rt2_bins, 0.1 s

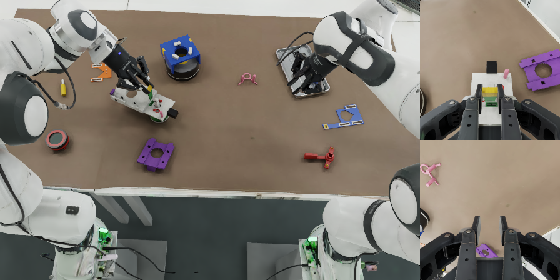R 426 -253 196, -3 39 -92, -88 -44 -16, 30. L 442 214 140, -30 -64 -71, -91 42 0, 23. Camera -181 9 1031, 44 0 -90, 3 -100 2

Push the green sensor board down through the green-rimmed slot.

0 126 118 132 120 126 134 168 128 128 128 128 128 128 255
